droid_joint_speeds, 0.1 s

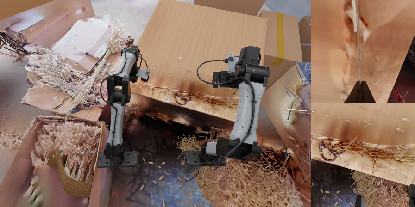R joints -14 76 99 -83 -6 -11, 276 -280 817, 50 -2 -86, -3 -100 0, 98. L joints -8 145 134 -81 -3 91, 478 168 542, -2 5 -100, -99 17 3, 2. Camera -177 44 1455, 47 -1 -88, -1 -100 1

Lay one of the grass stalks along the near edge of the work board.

[0.00, 0.00, 0.00, 0.00, 0.00, 0.00, 0.00, 0.06, 0.08, -0.23, 0.30, 0.05, 0.19, 1.00]
